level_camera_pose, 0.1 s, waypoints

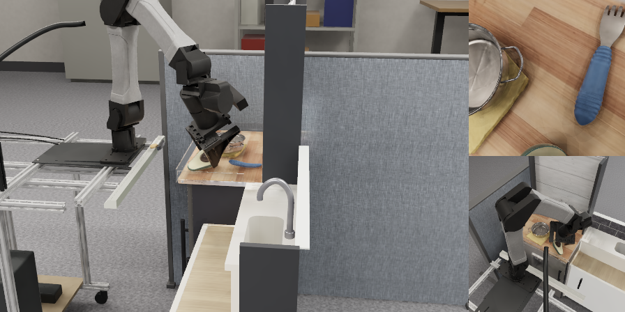R -68 482 1305, 35 85 39, 45 21 -87, 74. Camera 513, 0 35 94, 100 0 0
R483620576535585539545521413074

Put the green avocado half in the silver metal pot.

R482622577535585539544522413074
